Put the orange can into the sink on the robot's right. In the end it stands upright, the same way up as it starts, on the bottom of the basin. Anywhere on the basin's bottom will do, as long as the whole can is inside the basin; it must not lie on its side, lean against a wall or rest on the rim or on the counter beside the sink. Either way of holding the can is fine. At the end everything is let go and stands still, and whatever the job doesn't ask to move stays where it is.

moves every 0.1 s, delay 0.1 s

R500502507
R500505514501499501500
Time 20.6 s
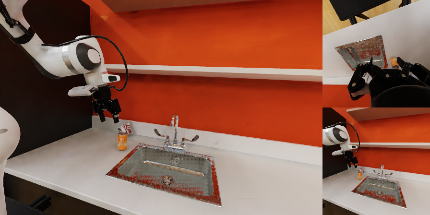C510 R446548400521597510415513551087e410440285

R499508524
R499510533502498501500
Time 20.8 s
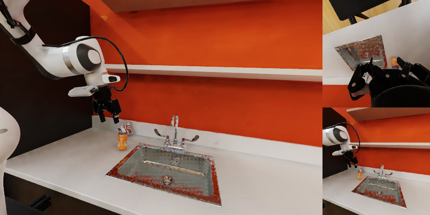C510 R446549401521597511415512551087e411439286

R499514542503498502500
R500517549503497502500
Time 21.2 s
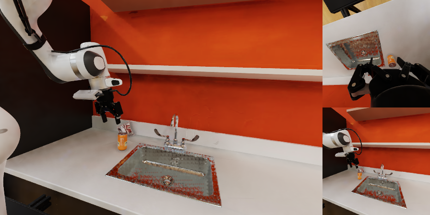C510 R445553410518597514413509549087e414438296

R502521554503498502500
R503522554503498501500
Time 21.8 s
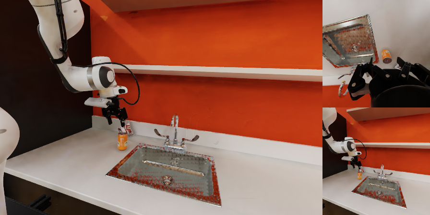C510 R444562431514597519411504545087e422440317

R503517534
R502514529502500501500
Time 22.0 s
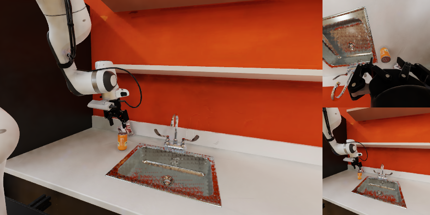C510 R444565436512597520410502544087e425442323

R502512526503500501500
R502509522
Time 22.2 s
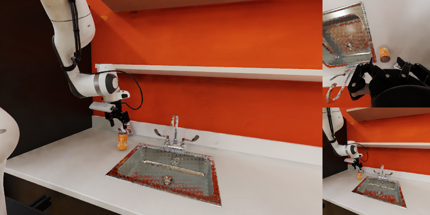C510 R444567439512597521410502543087e426443326

R502509518
R503508515
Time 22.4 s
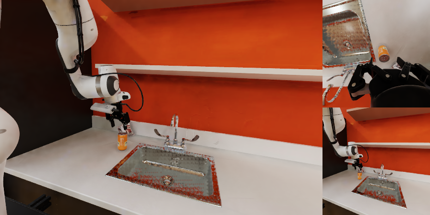C510 R444569441511597522410500543087e427444329

R503507514
R503506513
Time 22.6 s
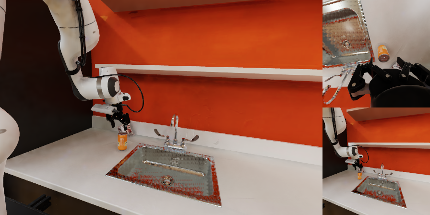C510 R444570443511597522410500543087e428445331

R503506512
R503506512
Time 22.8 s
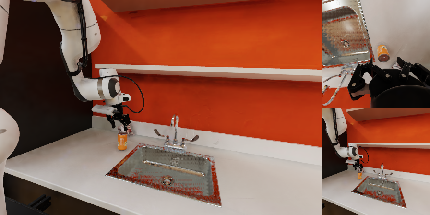C510 R444571444511597522410500543087e428446332

R503506511
R503504509
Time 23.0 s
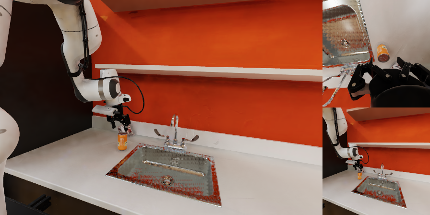C510 R444572445511597522410500543087e429446333

R503502508
R503500506
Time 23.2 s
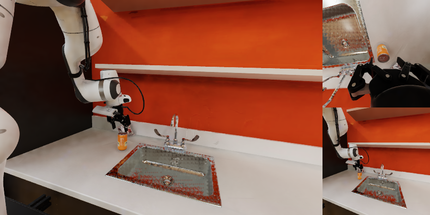C510 R444573445511597522410500543087e429447334

R503499506
R503499505
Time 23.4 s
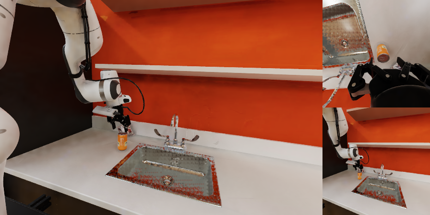C510 R444573446511597522410500543087e429447334

R503499505
R502500504
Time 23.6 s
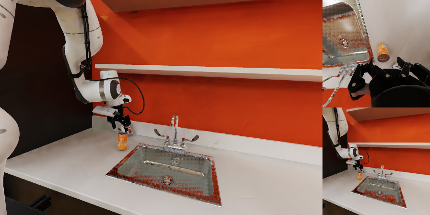C510 R444573446511597522410500543087e429447334

R502500503
hold
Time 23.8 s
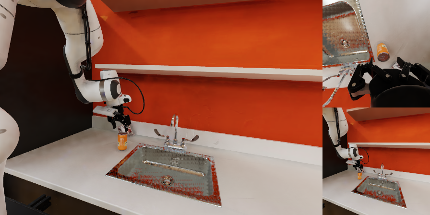C510 R444573447511597523410500543087e429447335

hold
hold
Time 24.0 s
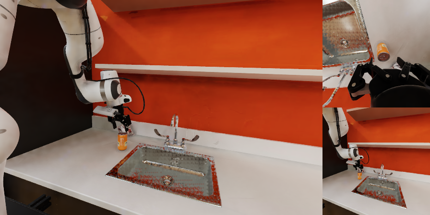C510 R445573447511597523410500544087e429447335

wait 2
R500504500
R500508501
R501514503
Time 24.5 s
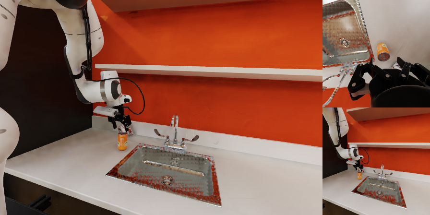C510 R445574447512597523410500544087e429447335

R502518505
R502522506
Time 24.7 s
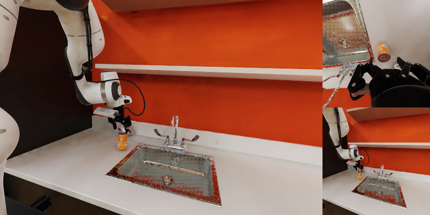C510 R445575447512597523410500544087e430448336

R502523507
R501522507
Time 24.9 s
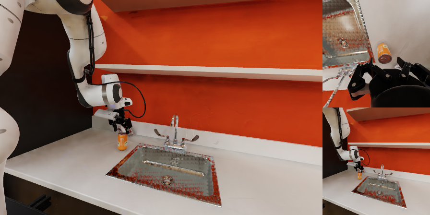C510 R446578448512597523410500544087e431449338

R499516507
R499513506
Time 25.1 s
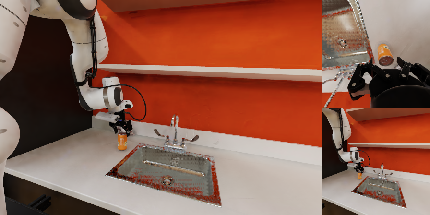C510 R446582448511597523410500544087e432451341

R499510506
R499509505
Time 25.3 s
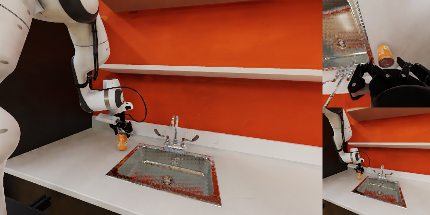C510 R446584449511597523410500544087e432452342

R499508504
R500508503
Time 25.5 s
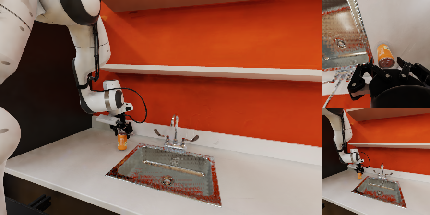C510 R446585450511597523410500544087e433453343

R500509503
R500508503
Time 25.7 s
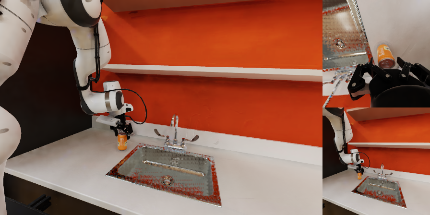C510 R447587450511597523410500544087e433454344

R499506503
R499503502
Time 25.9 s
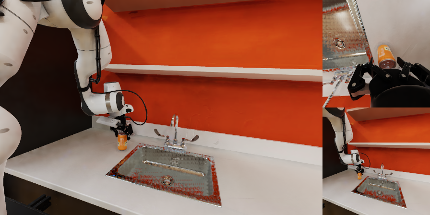C510 R447588450511597523410500544087e433454345

R498501502
R499500501
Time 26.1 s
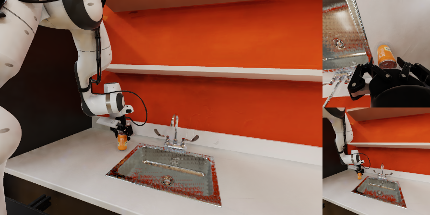C510 R447588450511597523410500544087e433455346

R499499501
hold
hold
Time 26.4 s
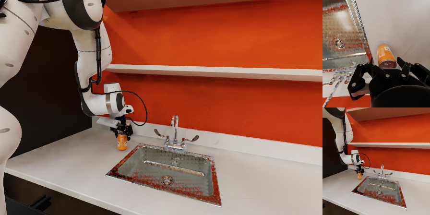C510 R447588450511597523410500544087e433455346

hold
hold
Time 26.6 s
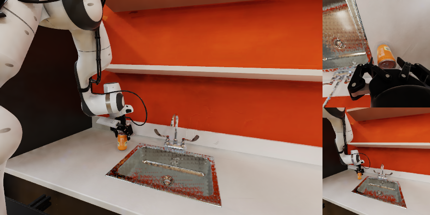C510 R447588451512597523410500544087e433455346

hold
R500500500500499500460
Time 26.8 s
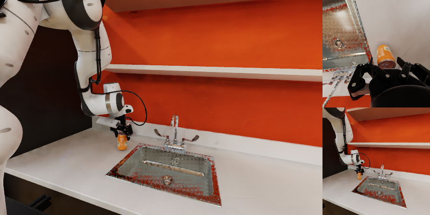C510 R447588451512597523410500544087e433455346

R500500500500499500460
R500500500500499500460
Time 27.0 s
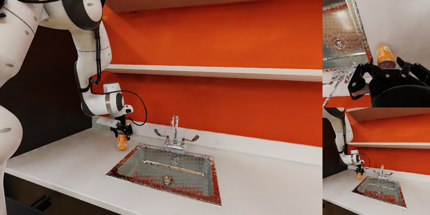C510 R447588451512597523410500544081e433455346

R500500500500499500460
R500500500500499500460
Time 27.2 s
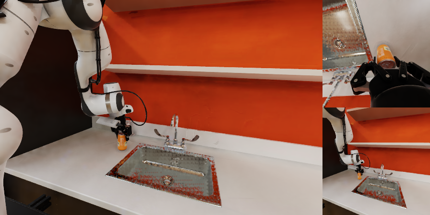C510 R447588451512597523410500544063e433455346

R500500500500499500460
R500500499500499500460
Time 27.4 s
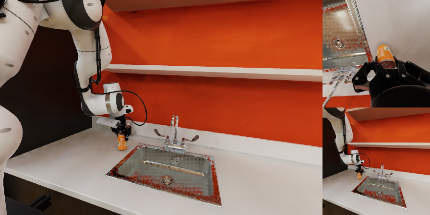C510 R447588451512597523410500544057e433455346

R500500499500499500460
R500500499500499500460
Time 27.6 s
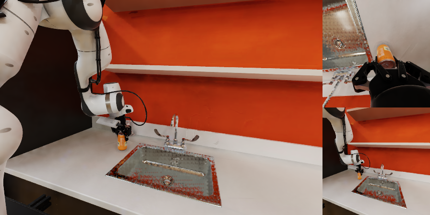C510 R447588451512597523410500544057e433455346

hold
hold
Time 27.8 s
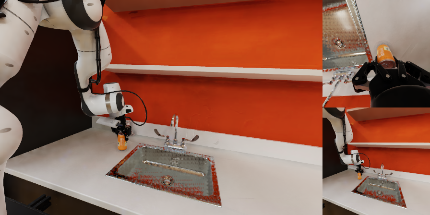C510 R447588451512597523410500543057e433455346

hold
hold
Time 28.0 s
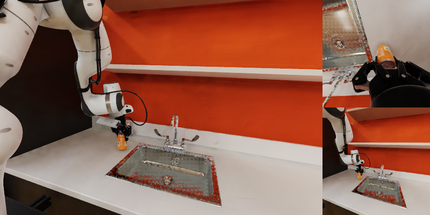C510 R447588451512597523410501543057e433455346

R500494499
R500487499
R501478498
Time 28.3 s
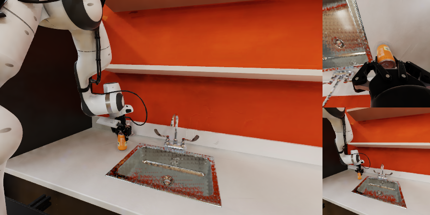C510 R447588451512597523409501542057e433455346

R503469496
R516460482
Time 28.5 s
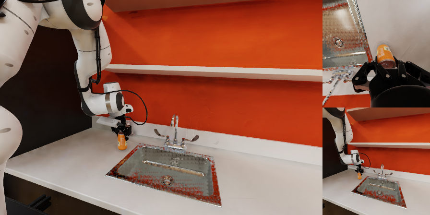C510 R447587451511596524409500542057e433454345

R529455467
R536463456
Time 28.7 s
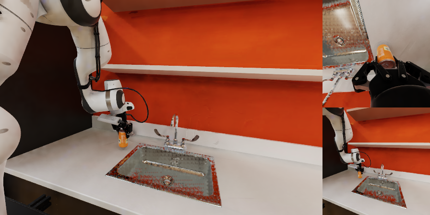C510 R449583451511596525409500542057e433452342

R537473450
R533483449
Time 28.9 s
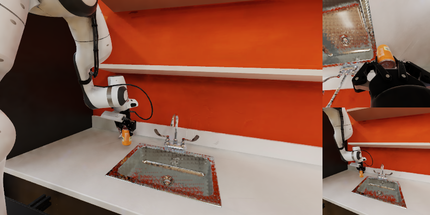C510 R457577445512596525409500542057e433449336

R529489452
R527490455
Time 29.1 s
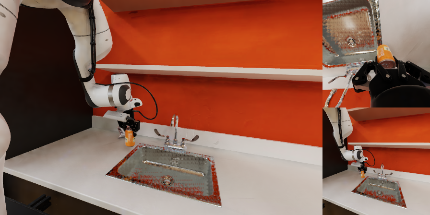C510 R462577439512596523409501542057e434447333

R527490458
R528492460
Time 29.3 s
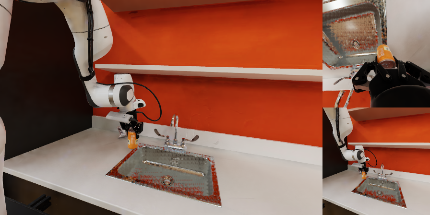C510 R466577433512597522409501542057e434446330

R529493460
R529495461
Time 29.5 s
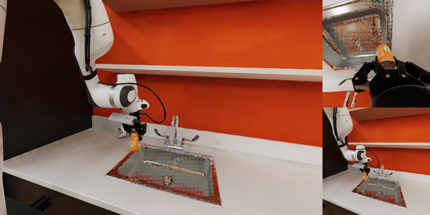C510 R471577428511597522409501542057e434445327

R527503463
R526510466
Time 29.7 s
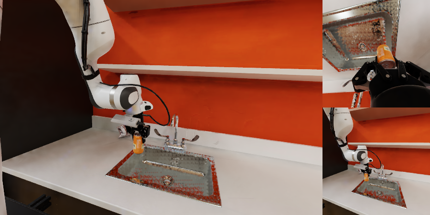C510 R476578422511597522409501542057e434444325

R524516468
R520525475
